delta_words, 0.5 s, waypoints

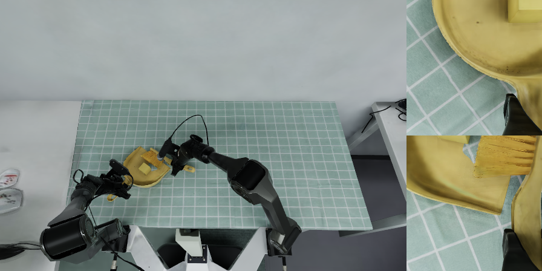R -124 992 381, -33 94 8, 37 6 93, 22. L -327 988 284, 23 93 28, 81 -2 -59, 27. Camera 1031, -1 89 46, 100 1 0

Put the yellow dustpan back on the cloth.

R right 129 up 32 away 8 tipaway 1 cw 14 tipleft 1 close 22 L right 14 up 24 away 25 tipaway 3 ccw 2 tipright 1 close 14
